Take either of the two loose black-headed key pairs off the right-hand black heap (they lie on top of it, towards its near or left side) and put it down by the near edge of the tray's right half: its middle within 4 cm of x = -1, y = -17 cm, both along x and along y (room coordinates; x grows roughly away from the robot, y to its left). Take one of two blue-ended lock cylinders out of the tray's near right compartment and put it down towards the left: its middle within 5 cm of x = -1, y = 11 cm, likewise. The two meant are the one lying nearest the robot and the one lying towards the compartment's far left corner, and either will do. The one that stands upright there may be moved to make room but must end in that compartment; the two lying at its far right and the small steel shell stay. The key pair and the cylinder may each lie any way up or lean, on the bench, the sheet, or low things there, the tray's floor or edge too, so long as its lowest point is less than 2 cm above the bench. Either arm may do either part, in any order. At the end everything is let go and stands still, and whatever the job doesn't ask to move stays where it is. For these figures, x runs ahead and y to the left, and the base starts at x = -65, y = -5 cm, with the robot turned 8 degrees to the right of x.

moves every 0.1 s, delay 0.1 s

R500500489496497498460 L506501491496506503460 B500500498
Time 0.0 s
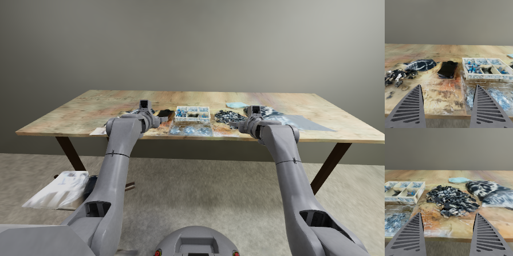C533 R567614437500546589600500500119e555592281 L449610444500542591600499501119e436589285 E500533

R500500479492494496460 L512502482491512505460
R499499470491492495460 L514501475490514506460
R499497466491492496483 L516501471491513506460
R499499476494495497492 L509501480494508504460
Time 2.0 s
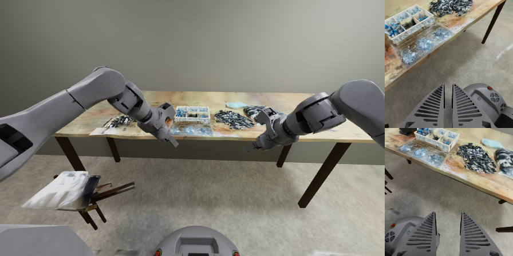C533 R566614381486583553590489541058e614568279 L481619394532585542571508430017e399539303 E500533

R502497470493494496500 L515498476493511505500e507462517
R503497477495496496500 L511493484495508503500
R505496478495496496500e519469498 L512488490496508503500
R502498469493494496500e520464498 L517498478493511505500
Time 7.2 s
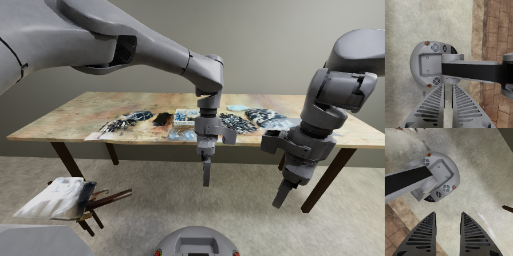C533 R566611320500600497562502579058e627516285 L513624340500595467498467405017e464495322 E500533

B522497500
B522497500
B522497500
B522497500
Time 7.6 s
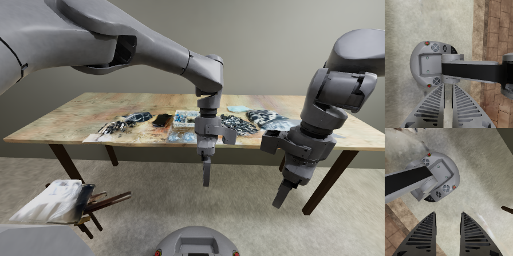C533 R566611320500600497562502579058e627516285 L513623340500595467498467405017e464495322 E500533

B521496500
B521496500
B521496500
B522496500
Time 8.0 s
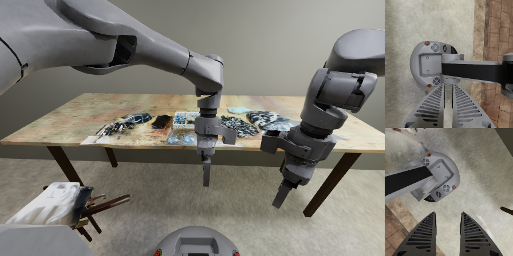C533 R566611320500600497562502579058e627516285 L513623340500595467498467405017e464495322 E500533

B522496500
B522496500
B522495500
B521495500
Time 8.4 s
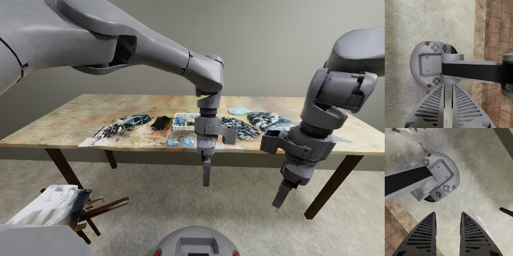C533 R566611320500600497562502579058e627516285 L513623340500595467498467405017e464495322 E500533

B521495500
B521495500
B521495500
B522495500
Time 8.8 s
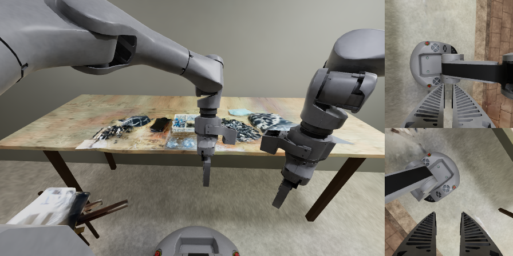C533 R566611320500600497562502579058e627516285 L513623340500595467498467405017e464495322 E500533

B522495500
B522495500
B522495500
B522495500
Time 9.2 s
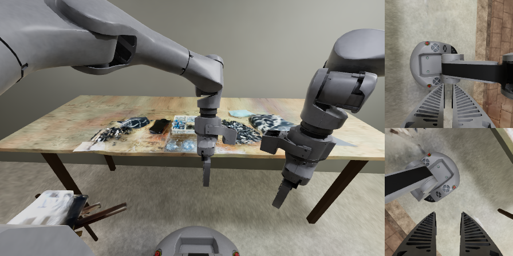C533 R566611320500600497562502579058e627516285 L513623340500595467498467405017e464495322 E500533

B521494500
B521494500
B521494500
B522495500
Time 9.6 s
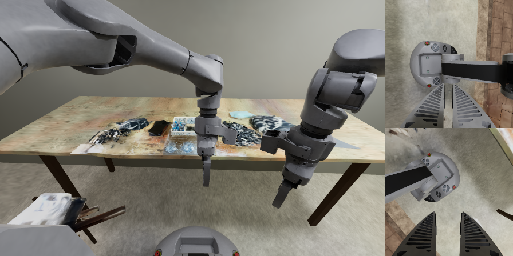C533 R566611320500600497562502579058e627516285 L513623340500595467498467405017e464495322 E500533

B522495500
B522495500
B522495500
B521495500
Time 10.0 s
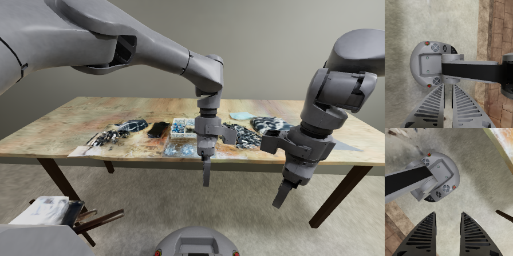C533 R566611320500600497562502579058e627516285 L513623340500595467498467405017e464495322 E500533

B521495500
B521495500
B522495500
B522494500
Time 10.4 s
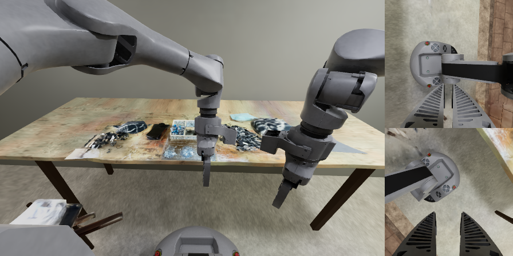C533 R566611320500600497562502579058e627516285 L513623340500595467498467405017e464495322 E500533

B522494500
B522494500
B521495500
B521495500
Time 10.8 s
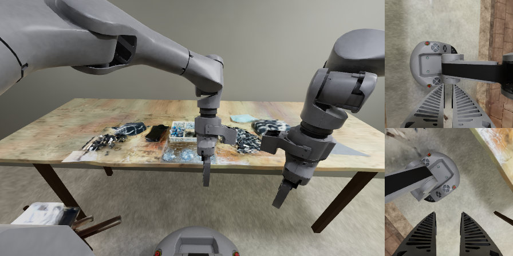C533 R566611320500600497562502579058e627516285 L513623340500595467498467405017e464495322 E500533

B521495500
B522495500
B522495500
B522495500
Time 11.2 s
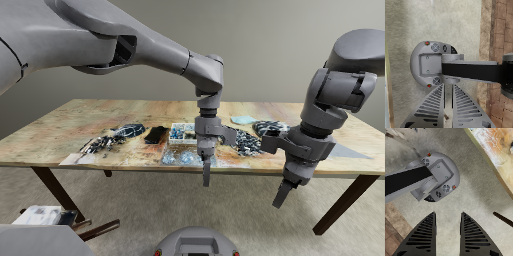C533 R566611320500600497562502579058e627516285 L513623340500595467498467405017e464495322 E500533

B522495500
B521494500
B521494500
B521494500
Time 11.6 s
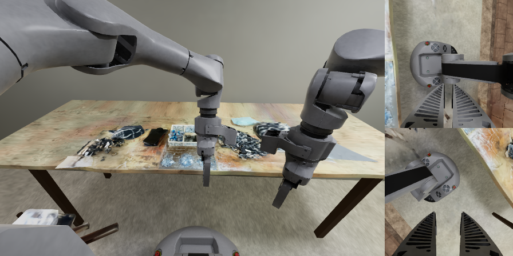C533 R566611320500600497562502579058e627516285 L513623340500595467498467405017e464495322 E500533

B521495500
B522495500
B522495500
B522495500
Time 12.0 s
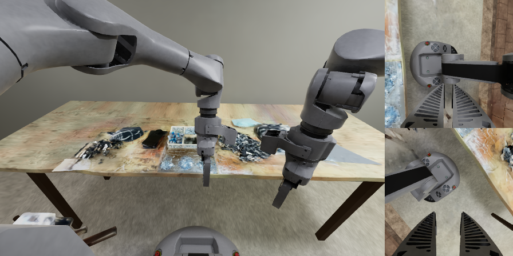C533 R566611320500600497562502579058e627516285 L513623340500595467498467405017e464495322 E500533

B522495500
B522495500
B521495500
B521495500
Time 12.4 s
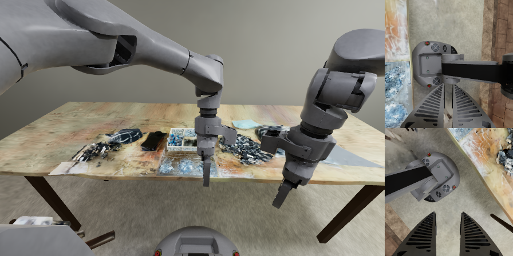C533 R566611320500600497562502579058e627516285 L513623340500595467498467405017e464495321 E500533

B521494500
B521494500
B522494500
B522495500
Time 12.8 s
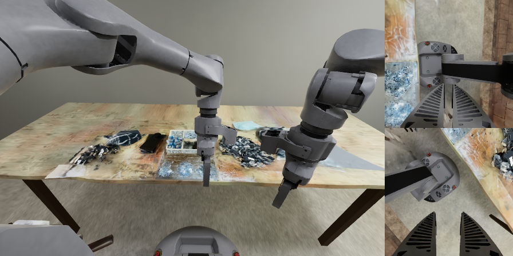C533 R566611320500600497562502579058e627516285 L513624340500595467498467405017e464495322 E500533

B522495500
B522495500
B522495500
B521495500
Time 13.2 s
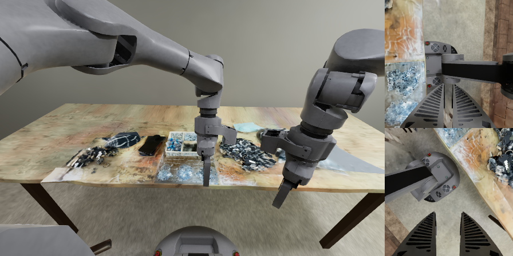C533 R566611320500600497562502579058e627516285 L513624340500595467498467405017e464495322 E500533

B521495500
B521495500
B521494500
B522494500
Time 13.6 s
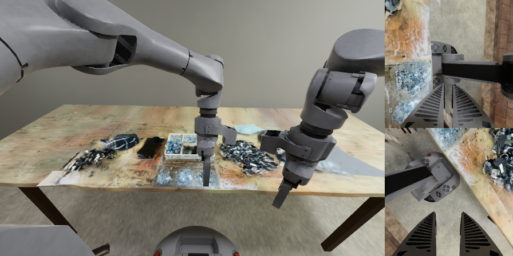C533 R566611320500600497562502579058e627516285 L513624340500595467498467405017e464495322 E500533

B522494500
B522495500
B522495500
B522495500
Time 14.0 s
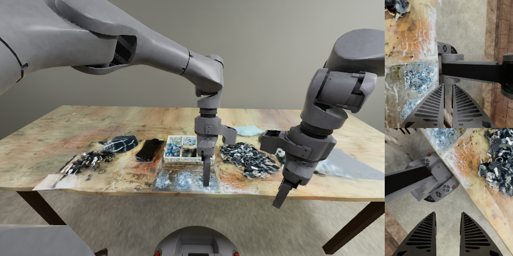C533 R566611320500600497562502579058e627516285 L513624340500595467498467405017e464495322 E500533

B521495500
B521495500
B521495500
B521495500
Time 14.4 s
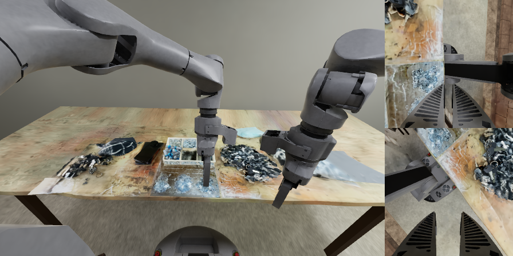C533 R566611320500600497562502579058e627516285 L513624340500595467498467405017e464495322 E500533

B522494500
B522494500
B522494500
B522495500
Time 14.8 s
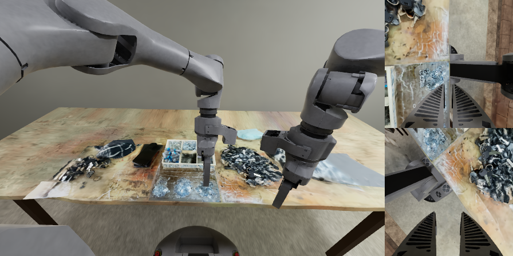C533 R566611320500600497562502579058e627516285 L513624340500595467498467405017e464495322 E500533

B522495500
B522495500
B521495500
B521495500
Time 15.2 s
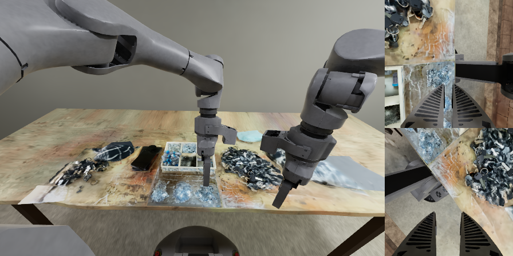C533 R566611320500600497562502579058e627516285 L513624340500595467498467405017e464495321 E500533

B521495500
B521495500
B522494500
B522494500
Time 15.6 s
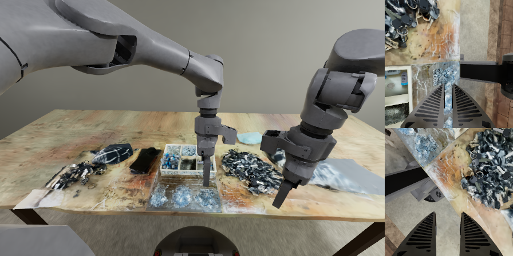C533 R566611320500600497562502579058e627516285 L513624340500595467498467405017e464495322 E500533

B522494500
B522495500
B522495500
B521495500
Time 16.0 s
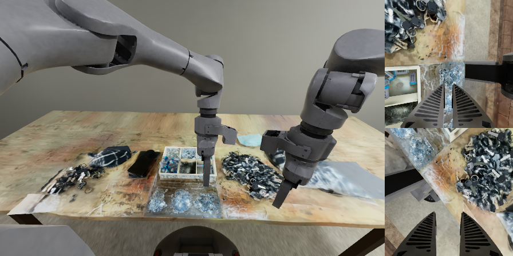C533 R566611320500600497562502579058e627516285 L513624340500595467498467405017e464495322 E500533

B521495500
B521495500
B521495500
B522495500
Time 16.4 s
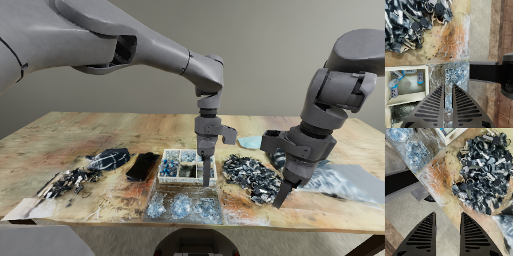C533 R566611320500600497562502579058e627516285 L513624340500595467498467405017e464495322 E500533

B522494500
B522494500
B522494500
B522495500
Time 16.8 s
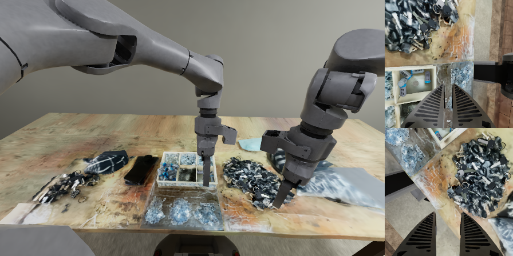C533 R566611320500600497562502579058e627516285 L513624340500595467498467405017e464495322 E500533

B521495500
B521495500
B521495500
B521495500
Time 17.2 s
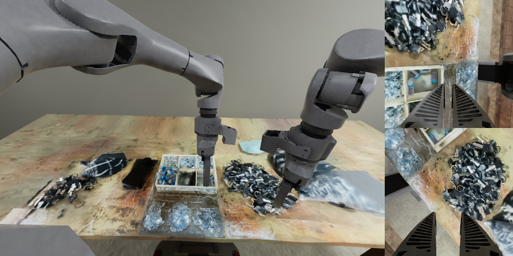C533 R566611320500600497562502579058e627516285 L513624340500595467498467405017e464495322 E500533

B522495500
B517495500
B512495500
B507495500
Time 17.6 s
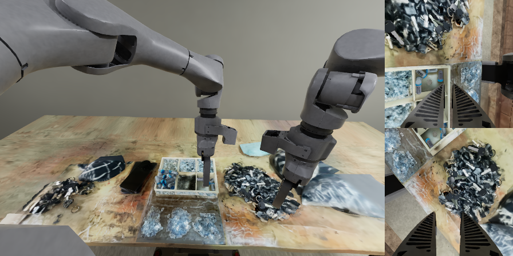C533 R566611320500600497562502579058e627516285 L513624340500595467498467405017e464495321 E500533

B504495500
B502495500
B502495500
hold
L504504501
L507510502
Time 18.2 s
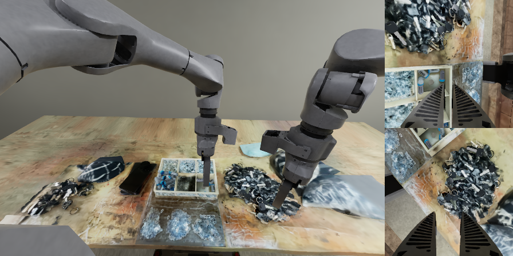C533 R566611320500600497562502579058e627516285 L513624340500595468498468405017e465495322 E500533

L508515502
L508517502
L506517499
L502516497
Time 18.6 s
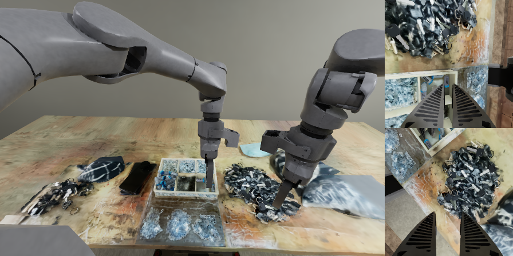C533 R566611320500600497562502579058e627516285 L516629341500595468498468405017e468500322 E500533

L500515498
L499513499
L499512499
L499510499
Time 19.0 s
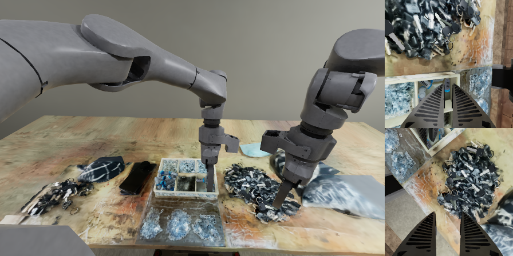C533 R566611320500600497562502579058e627516285 L516634340500595467498467406017e469503322 E500533

L500510499
L500511499e504502499
L500511499e504502499
L502507500
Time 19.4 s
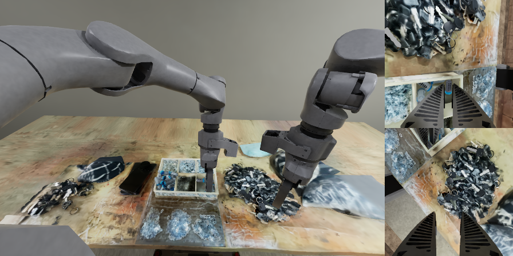C533 R566611320500600497562502579058e627516285 L516638340500595467498467405017e470505322 E500533

L501507499
L500507499
L500504499
L500501499
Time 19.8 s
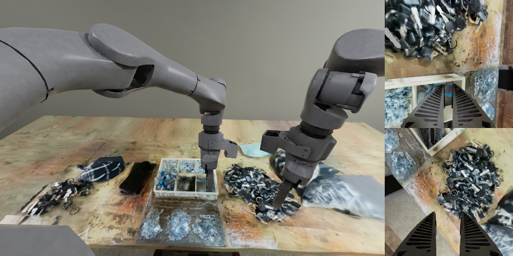C533 R566611320500600497562502579058e627516285 L516639340500595468498468405016e471506322 E500533

L500499498
L499497498
L499497498
L500499500
L501502499
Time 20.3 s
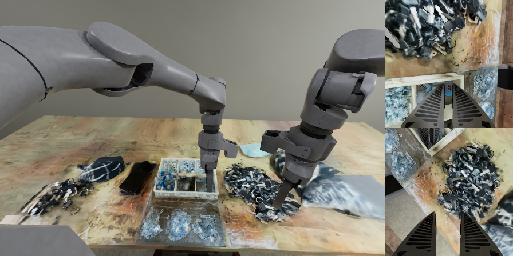C533 R566611320500600497562502579058e627516285 L516639340500595468497468405016e471505322 E500533

L501504499500500500495
L500505499500500500495
L500503500501500500494
L500502500501500500495
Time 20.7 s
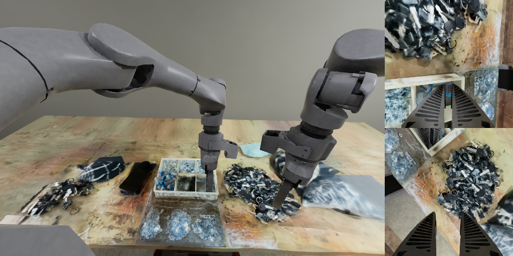C533 R566611320500600497562502579058e627516285 L516639340500595468498468405013e471506322 E500533

L500502500500500500495
L500502500500500500495
L499502500500500500507
hold
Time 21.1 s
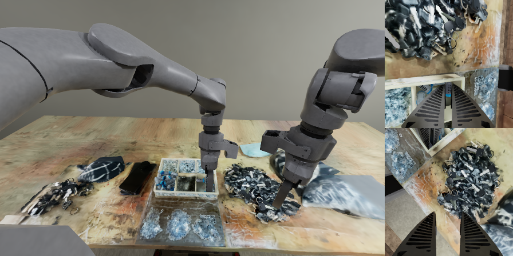C533 R566611320500600497562502579058e627516285 L516639340500595468498468405013e471506322 E500533

L499501500
L499500500
L500500500
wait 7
L500493501
L500485501
L499473501
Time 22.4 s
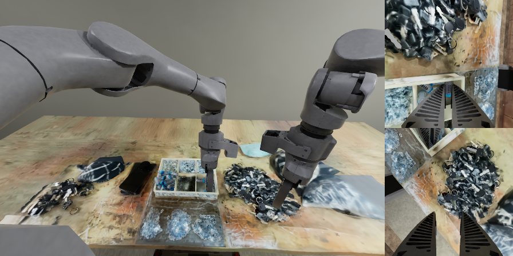C533 R566611320500600497562502579058e627515285 L516637341500595468497468405013e470504322 E500533

L499465501
Re500488499 L499476502
Re499485498 L489480498
R498496505 L479476494
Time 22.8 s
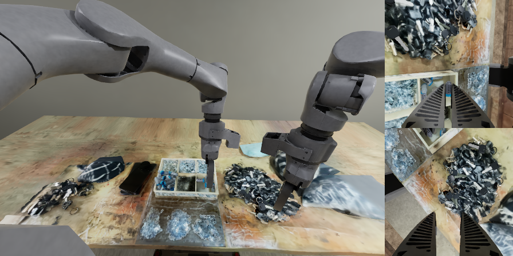C533 R566612319500600496562503579058e627514285 L516628341500595468497468405013e468498321 E500533

L477473496
L472484495
R499501498e499485498 L467494491501498500500
R500501498e499482498 L463498489
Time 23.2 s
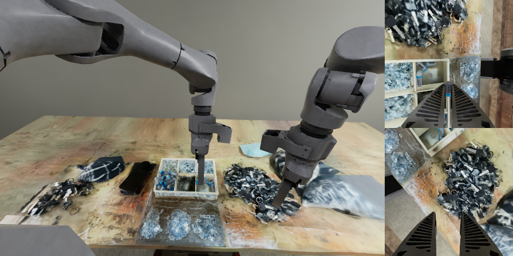C533 R566612319500600496562503579058e627512285 L506621338500595468497468405013e458490321 E500533

R499496505 L476498493
L477499493501498500500
L470500490
Re498484498 L463500488501498500500
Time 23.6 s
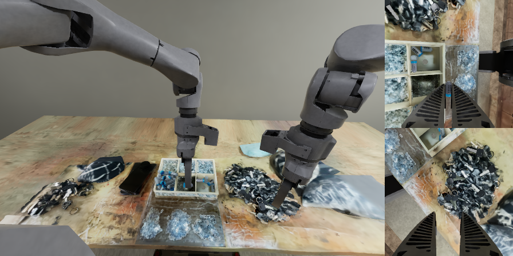C533 R566611320500600497562502579058e627509285 L495621335500595469498469405013e447487320 E500533

Re498481498 L478499494
R499496504 L479499493
L470500490501499500500
R501501498 L465500490
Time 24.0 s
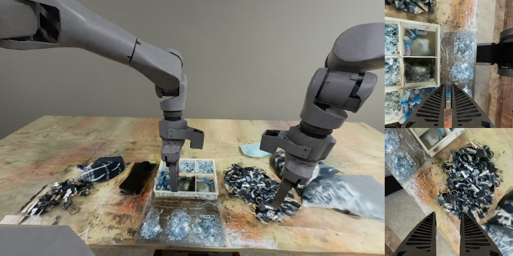C533 R566611320500600497562502579058e626505285 L484621332500595470500470405013e437484318 E500533

R501501499e498483498 L480499495
Re497481498 L481499495502499500500e476500491
R500497504 L471501492e468500487
L464501489501498500500
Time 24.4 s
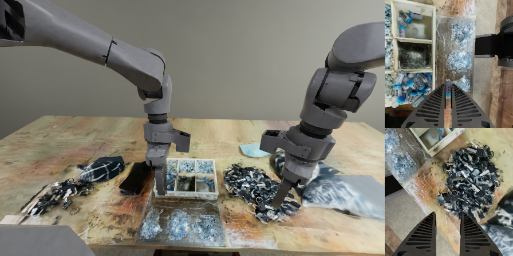C533 R566611320500600497561502579058e625501284 L471622328500596472500472404013e425483314 E500533

R501501498 L479499493
R501501498e496482498 L481498493
Re495480498 L471500491502500500500
R500497504 L467499489
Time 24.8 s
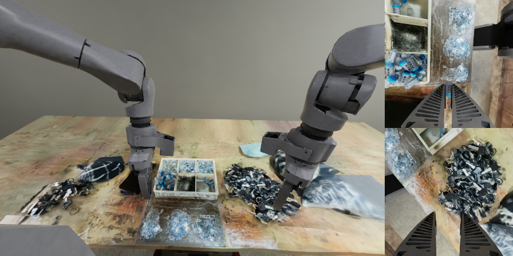C533 R566612319500600497562503579058e625499284 L461623325500596473502473404013e416483309 E500533

L482498495
L484502494501499498500e479505486
Re495483499 L474509491501499499500e473508482
Re494481499 L472509489
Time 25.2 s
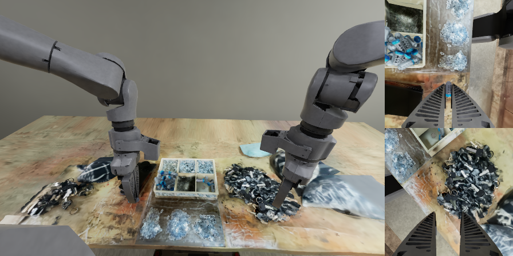C533 R566612319500600496562503579058e624496285 L449625322501597475503475403013e406483302 E500533

R497503507 L478516491502498499500
R495511506 L482523493502498499500
R496509504 L490516496
R495517507 L495515497501500499500
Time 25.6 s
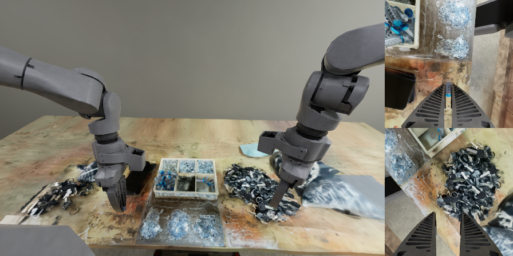C533 R565613321500600497562502579058e622494287 L442631320501597476504476403013e400487298 E500533

R492527513500501500500 L493520499502499500500
R493531509 L495518496
R495528505 L497513496
R497520503 L498509499
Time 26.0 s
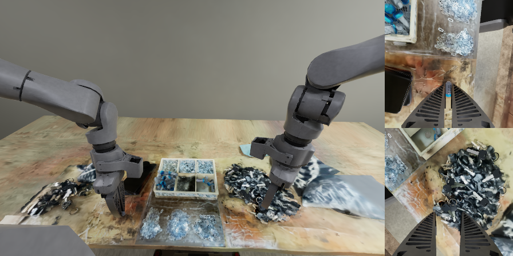C533 R562624326500600497562502578058e619496293 L439638319502597478505478403013e398491299 E500533

R498514502 L499506500
R499507501 L499504500500500500517
R500503501 L500502500500500500517
R501501502 L500501501500500500511
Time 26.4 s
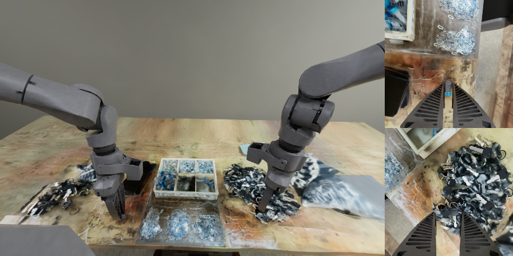C533 R561627326500600497562503578058e618498295 L439639319502597477505477403027e398492299 E500533

R500501502
R500501500
hold
R501501499
